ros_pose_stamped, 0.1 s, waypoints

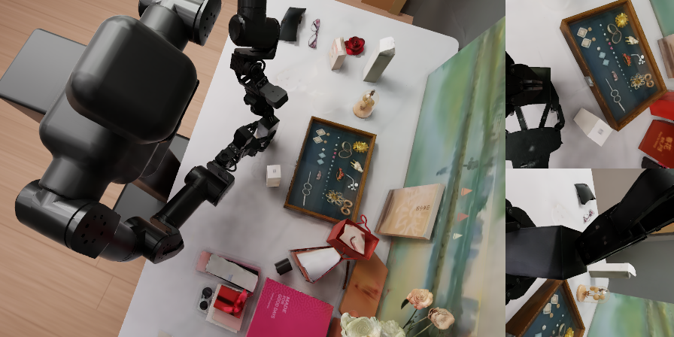R 218 258 108, 39 88 -28, 91 -42 -5, 45. L 216 260 197, 42 -17 -89, -42 -91 -2, 0. Camera 341 -170 1198, -10 24 -96, 92 39 0
right_pose: {position: {x: 0.2178, y: 0.2580, z: 0.1079}, orientation: {x: -0.681, y: -0.420, z: -0.494, w: 0.341}}
right_gripper: {position: 0.0450}
left_pose: {position: {x: 0.2159, y: 0.2600, z: 0.1966}, orientation: {x: 0.949, y: -0.209, z: 0.232, w: 0.041}}
left_gripper: {position: 0.0000}

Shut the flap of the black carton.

right_pose: {position: {x: 0.2176, y: 0.2576, z: 0.1071}, orientation: {x: -0.683, y: -0.422, z: -0.492, w: 0.338}}
right_gripper: {position: 0.0000}
left_pose: {position: {x: 0.2058, y: 0.2636, z: 0.2124}, orientation: {x: 0.950, y: -0.207, z: 0.229, w: 0.041}}
